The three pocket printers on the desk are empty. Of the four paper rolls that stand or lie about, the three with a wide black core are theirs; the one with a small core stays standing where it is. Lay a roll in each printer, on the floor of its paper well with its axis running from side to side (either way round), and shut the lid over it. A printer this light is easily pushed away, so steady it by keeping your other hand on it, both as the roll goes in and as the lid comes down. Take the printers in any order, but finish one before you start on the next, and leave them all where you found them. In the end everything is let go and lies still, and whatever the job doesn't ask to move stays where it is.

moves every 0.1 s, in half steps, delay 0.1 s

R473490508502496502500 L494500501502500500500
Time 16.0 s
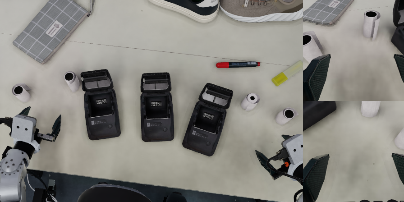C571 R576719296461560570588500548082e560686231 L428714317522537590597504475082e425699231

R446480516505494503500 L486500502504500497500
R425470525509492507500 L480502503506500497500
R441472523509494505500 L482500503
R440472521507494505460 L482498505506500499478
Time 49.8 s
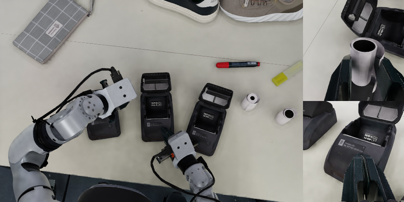C571 R506719307450528582585500552000e536706224 L486703322544577546539529413026e435677285

R501516496494502499500 L553524492494512539490
R501514496494502499500 L553526501492510540490
R502516498494502499500 L535518505493506525490
R502516498494502499500 L528512514497502523490
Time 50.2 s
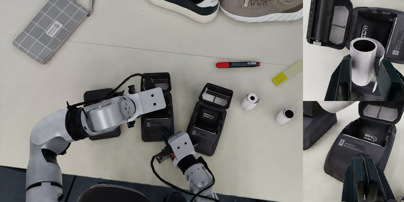C571 R506719307450528582585500552000e536706224 L494709319528588537524531408026e448671291

R502516498494502499500 L531502520501502518490
R503516495494502499500 L540496523503504520490
R504516497494502499500 L526496525504502514490e543454502
R501516496494500499500 L522494523504500512490e538458501
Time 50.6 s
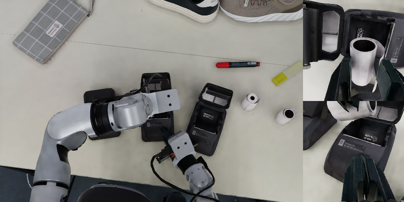C571 R506719307450528582585500552000e536706224 L498711321517592535517532407026e457665292

R501516496494500499500 L523496517501500508490
R501516496492502499500 L524494515501502508490
R501516496492502499500 L522492515503502508490
R501516496492502499500 L521488521505502507490
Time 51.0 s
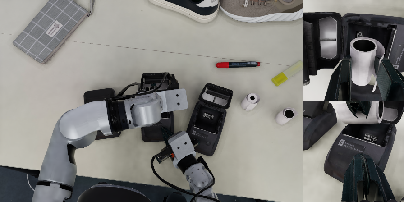C571 R506719307450529582585500552000e536706224 L501713321510595531514530406026e464661291

R501516496494500499500 L521488521505502507490
R501516496494500499500 L517486522507502505490
R501516496494500499500 L513484520508500501490
R501516496494502499500 L511482519510500499490
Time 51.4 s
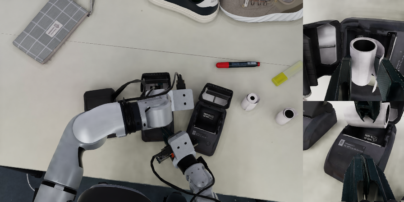C571 R506719307450529582585500552000e536706224 L503714322504595530512529405026e469659290

R501516496494502499500 L510480517510500497490
R501516496494502499500 L510478515510502497490
R501516496494500499500 L510478517507502495490
R503516495494500499500 L510478517507502495490
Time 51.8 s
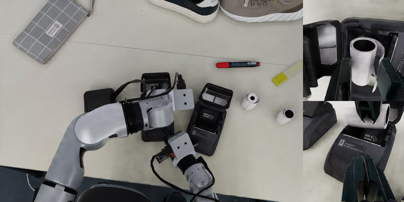C571 R505719307450528582585500552000e536706224 L503714322504595531511530405026e469659289

R503516495494502499500 L508484513505500495490
R501516496494502499500 L501490508
R501516496494502499500 L501494506
R501516496492502499500 L501496504
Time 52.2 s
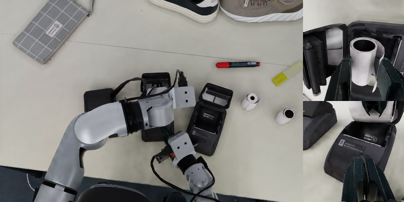C571 R505719307450528582585500552000e536706224 L504712323506594533512532406026e469658289

R503516495494502499500
R503516495494502499500
R501516496494500499500
R501516496494500499500
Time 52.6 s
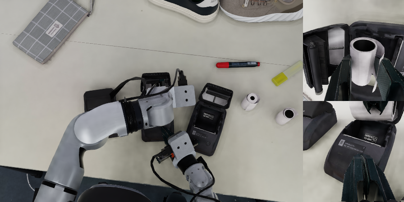C571 R505719307450528582585500552000e536706224 L504712324506594533512532406026e469659289

R501516496492502499500 L501508496502500500490
R501516496492502499500 L501518494
R501516496492502499500 L501522492
R501516496494500499500 L501522492
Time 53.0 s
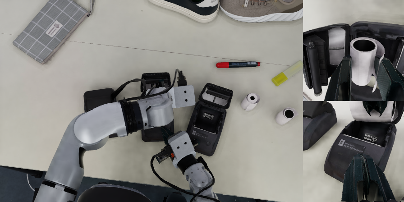C571 R505719307450529582585500552000e536706224 L503713324506593535513534407026e469660290

R501516496494500499500 L501516492
R501516496494500499500 L497514492
R503516495494500499500 L497510492
R501516496494500499500 L493510495
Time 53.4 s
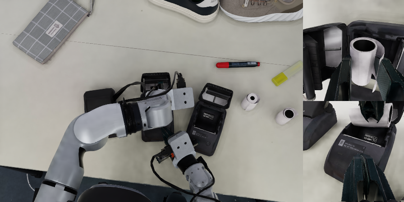C571 R505719307450528582585500552000e536706224 L503715324506593535513534407026e469661290

R503516495494502499500 L495512495499500504490
R503516495493502497500 L497514494499500510490
R501516496494502499500 L497518494498500514490
R501516496494502499500 L497516496498500514490
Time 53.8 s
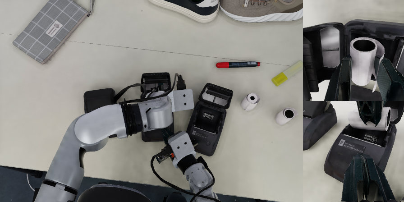C571 R505719307450528582585500552000e536706224 L503717323503594535511534407026e470662289

R503516495494502499500 L496516501500500514490
R503516495494502499500 L498516500500500514490
R503516495494502499500 L496516501500500514490e532496483
R501516496494502499500 L496514501500500514490
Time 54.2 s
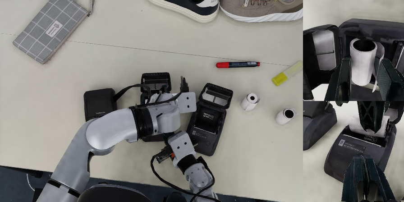C571 R505719307450528582585500552000e536706224 L503718323496593536508536407026e475662286

R501516496494502499500 L496520499498498514490
R501516496494500499500 L495524497496498515490
R503516495493500497500 L496522503499500510490
R503516495493502497500 L497520505
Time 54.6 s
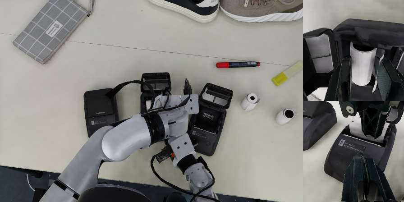C571 R505719307450528582585500552000e536706224 L504721323489594534507535406026e481663283

R501516496492502499500 L498516502
R501516496492502499500 L498516502
R503516495494500499500 L500520500
R503516495494500499500 L500518500
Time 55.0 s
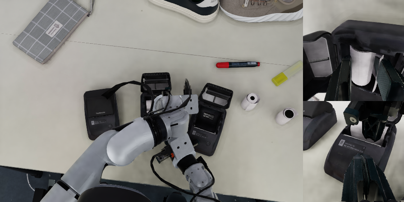C571 R505719307450529582585500552000e536706224 L503724323489593534507535407026e482665281

R503516495494500499500 L502516500
R503516495494502499500 L502514500
R503516495494502499500 L500512500
R503516495494502499500 L502508498
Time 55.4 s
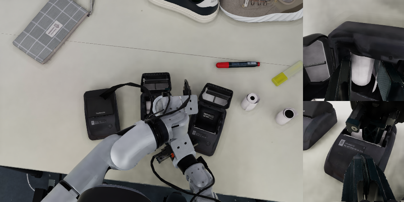C571 R505719307450528582585500552000e536706224 L503725324489593534508535407026e483667280

R501516496494502499500 L502506498
R503516495494502499500 L502506498
R503516495494502499500 L501506496
R503516495494502499500 L501506496
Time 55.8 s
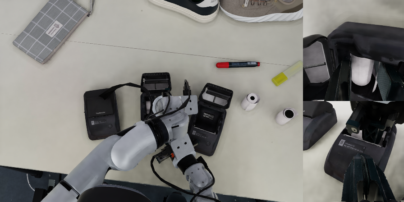C571 R505719307450528582585500552000e536706224 L503725324489593534507535407026e483668280

R503516495494502499500 L501504496
R503516495494502499500 L502504498
R501516496494502499500 L501502496
R501516496494502499500
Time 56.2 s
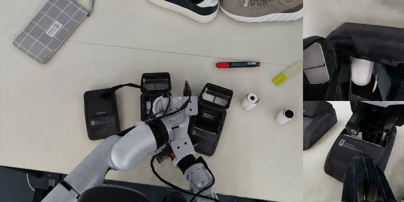C571 R505719307450528582585500552000e536706224 L503726324488593535506536407026e483668280

R503516495494502499500
R503516495493502497500
R503516495494502499500
R503516495494502499500 L502498500500498498514
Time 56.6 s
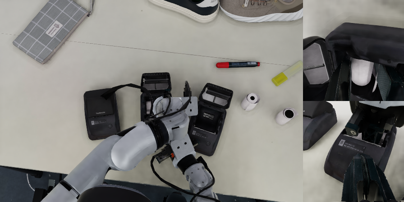C571 R505719307450528582585500552000e536706224 L503726324488593535505536407026e483668280

R503516495494500499500 L502498500500498498511
R501516496494500499500 L500498500500500500509
R503516495492502497500 L500498498498500500505
R503516495492502497500 L499492496498500500505
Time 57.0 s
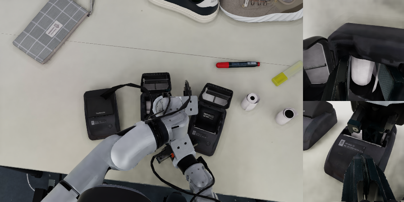C571 R505719307450529582585500552000e536706224 L504725324489593535506536407030e483666280

R503516495494502499500 L499486496500500500505
R504516497494500499500 L499460494500500500505
R504514497494500499500 L497436492
R503516495494502499500 L496416499508502497500
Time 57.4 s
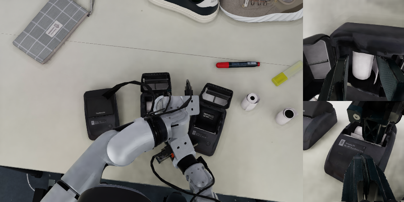C571 R505719307450529582585500553000e536706224 L505719322490594534505534406035e480662283

R503516495494502499500 L492410503515506492500
R504516497494502499500 L490406518524512482464
R503516495494502499500 L490400532529518478464
R503516495494502499500 L494424553531520475478
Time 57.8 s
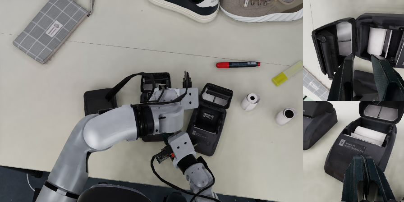C571 R505719307450529582585500553000e536706224 L501703326499590544504545411003e471653288

R503516495494502499500 L498448569531520477500
R503516495494502499500 L504468568527516480500
R503516495494502499500 L497488577531516479500
R503516495494502499500 L494506582533516477500
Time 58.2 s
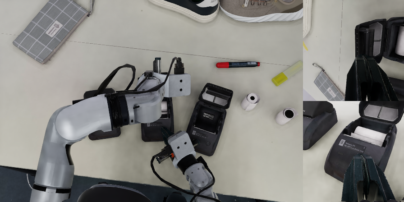C571 R505719307450529582585500553000e536706224 L501698336515582556502556417000e461651291

R503516495494502499500 L493506566528512482500
R503516495494502499500 L501510546530514482500
R504516497494502499500 L498520541531514479500
R503516495494502499500 L493526525529512480500
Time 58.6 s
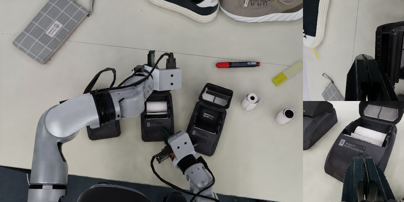C571 R505719307450528582585500553000e536706224 L499705346529569566503569427000e453658292

R503516495494502499500 L503516510526512482500
R503516495494502499500 L506512483513508490500
R503516495494502499500 L505514467503504495500
R504516497494502499500 L505512447492498497500
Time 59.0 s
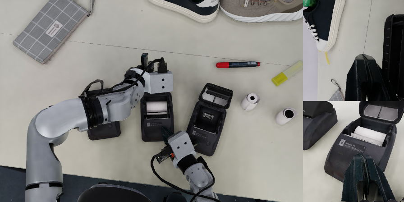C571 R505719307450528582585500553000e536706224 L499704347536557574504578437000e449662292

R504514497494502499500 L505512433481494495500
R503514495494502499500 L505516419468488490500
R501514496494502499500 L504520413462484487500
R502514498494502499500 L500522417462478487500
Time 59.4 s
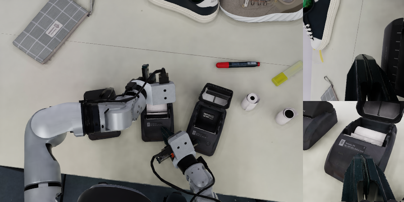C571 R505719307450528582585500552000e536706224 L500708333534568565511566426000e448664292

R504514497494502499500 L507500434473476482500
R504514497493502497500 L506496457482482486500e507534495
R503514495494502499500 L501500467484484488500
R503514495494502499500 L502502473486484488500
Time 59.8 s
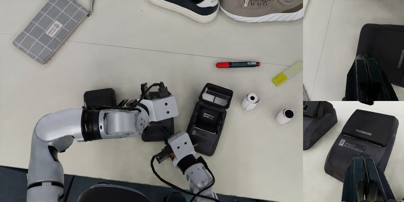C571 R505719307450529582585500552000e536706224 L501710323531575558525553419000e449671291

R502514498494502499500 L502510469482484488500
R504514497494502499500 L502500486491488491500
R503514495494502499500 L499502494491488491500e496494501
R503514495494502499500 L499506494489486492500e492490503
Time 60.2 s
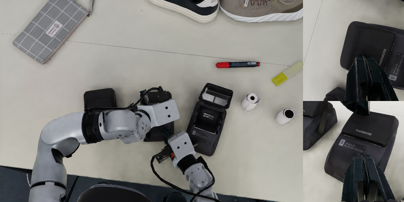C571 R505719307450529582585500552000e536706224 L501712319531578554532545417000e450674290

R504514497494502499500 L499510490486486490500
R504514497494502499500 L499510492487486492500
R501514496494502499500 L499504496493492493500
R503514495494502499500 L500504500497494496500
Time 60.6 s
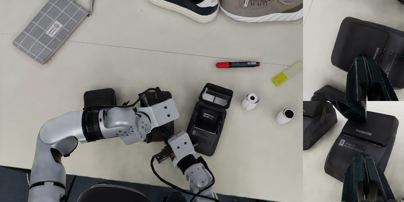C571 R505719307450529582585500552000e536706224 L501714317530581550538538416000e449673290

R504514497494502499500 L500508500
R504514497494502499500 L498514500
R503514495494502499500 L496512499e494500499
R503514495494502499500 L494512499e494498499
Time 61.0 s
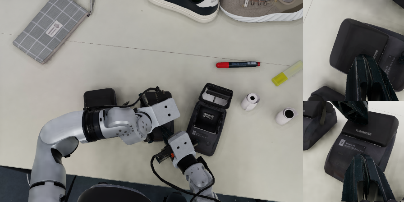C571 R505719307450529582585500552000e536706224 L502714317532580551540537416000e449674290

R501514496494500499500 L492512497
R504514497494502499500 L492512497
R503514495494502499500 L490512497
R504514497494502499500 L490512497
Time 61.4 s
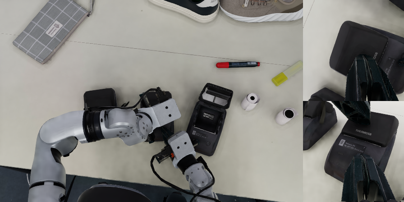C571 R505719307450529582585500552000e536706224 L503714317532579551540538416000e449673290

R503514495494502499500 L490512497
R503514495494502499500 L490510497
R503514495494502499500 L490510497
R501514496494502499500 L490512497
R504514497494500499500 L490512497
R504514497494500499500 L490510497
R503514495494500499500 L490510497
R503514495494502499500 L490512497
R504514497493502497500 L490512497
R503488493494502499500 L489486495
R503462490494502499500 L489458492
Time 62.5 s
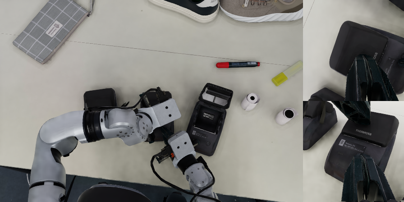C571 R506720306451533581586501552000e536706224 L502714317531581550539537416000e449673291

R531456492500508500500 L503456490499500492500
R556446496512514502500 L521460493501502478500
R577454499514518502500 L529474492504504471500
R555458502514512502500 L522478497505502477500
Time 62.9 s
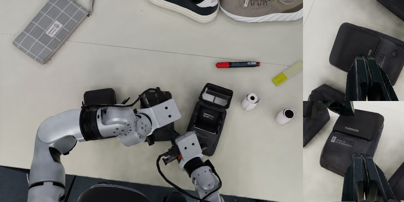C571 R514716304458534584590501544000e537705222 L504710314538580547540532414000e448672291

R557460506514512502540 L522480501507500477500
R565464505514516502540 L526484498507500475500
R581464503516520500540 L530488496506502471500
R559470504514514500530 L522486501507500477500
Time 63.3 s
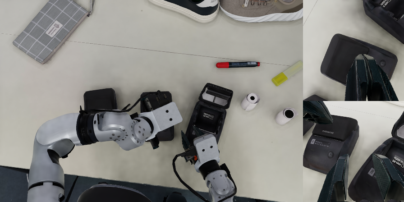C571 R527713304468530590594500534048e538704219 L509710312550573547543527414000e447676289

R561472505514514500517 L522486501507500477500
R570476506514516500507 L524490499507500475500
R585476504514520500500 L529494494506502471500
R563478503512516500500 L522492497507502477500
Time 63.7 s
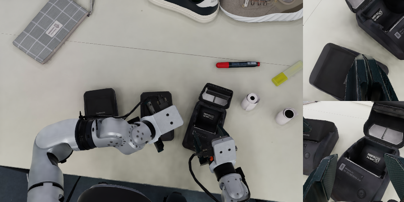C571 R537712305476527593597500525059e539703218 L513710310558566547545522413000e445680287

R565480503512516498500 L521494495507502477500
R571484504512518498500 L521496493507502475500
R587486504514522498500 L525498490506502471500
R565484505514516498500 L518492495507502477500
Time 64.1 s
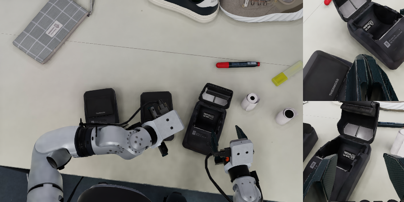C571 R551712304488524596599499512059e539703218 L518712308568557546546516412000e444685284

R565488503514516498500 L517492493509502477500
R571492504512516498500 L519494489507502475500
R585494504514522498500 L522498485506502471500
R565492503512516498500 L519492489507502477500
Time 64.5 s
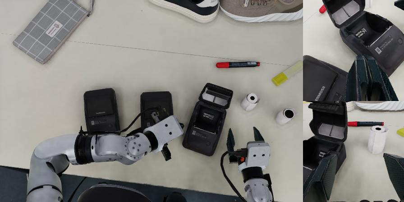C571 R561714305497522598600500503059e540703220 L520713305575548546546511412000e442688282

R565494503512516496500 L517492490507502477500
R571496504512518496500 L518494485507502475500
R583498504512522496500 L518498481504502471500
R567496501511518494500 L514494486505502477500
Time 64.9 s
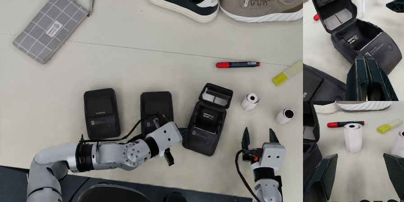C571 R574717305509518598600502490059e541704224 L524714302582535544545506411000e441693277

R559494502509514495500 L510492488505500479500
R551490505509512495500 L510492488505500481500
R548488507509512495500 L510494486503500481500
R541486504509510495500 L507492491504502485500
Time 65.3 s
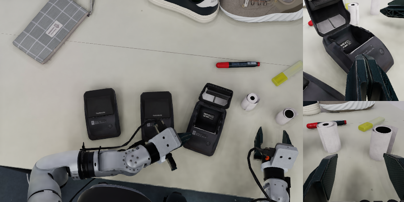C571 R581719305516517597599502483059e542704227 L525714300585528544545503411000e441696275

R535484505509508493500 L507492491504502487500
R529482506507506493500 L505494491503500490500e501514482
R523482505507506493500 L503496493503500492500
R523480505507506493500 L501492496503498492500
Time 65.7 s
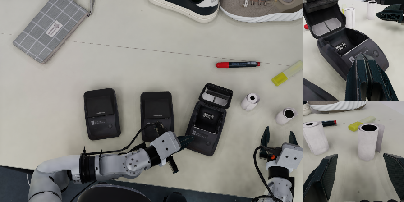C571 R586720306521516596598502479059e543703230 L527714298588523543544501410000e441697272

R523480507509506493500 L502490500503498492500
R523480507509504495500 L501492496503498490500
R519478505507504493500 L501492496501500492500
R513476504507502493500 L500494498
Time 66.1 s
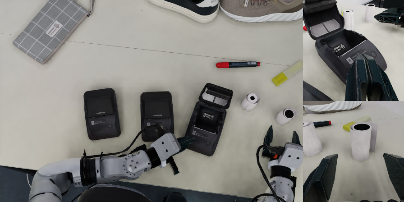C571 R588721306524516596597502476059e544703231 L527714298588519543544500410000e442698271

R507474505507500493500 L502494498
R507474505507500493500 L500494498
R507474505507500493500 L500492498
R507474505507500493500 L500492498
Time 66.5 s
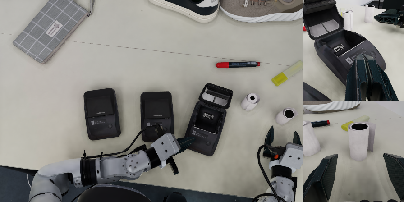C571 R589720306524515596597502476059e544703231 L527714297589519542543500410000e442699271

R505480505507500495500 L500494500
R503486504
R500492502
hold
